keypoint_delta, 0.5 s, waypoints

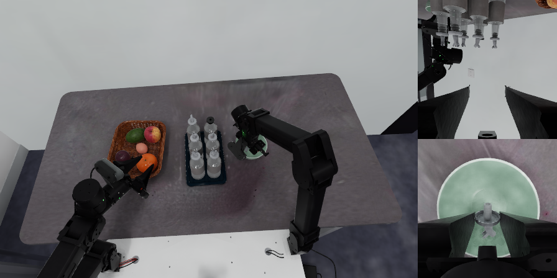R 159 864 489, 14 97 21, 62 8 -78, 32. L -204 675 319, 59 15 79, -81 5 59, 49. Camera 920, -1 86 51, 100 1 0

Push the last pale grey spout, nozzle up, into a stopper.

R508450489486496492439498539 L500500500496500503504500497
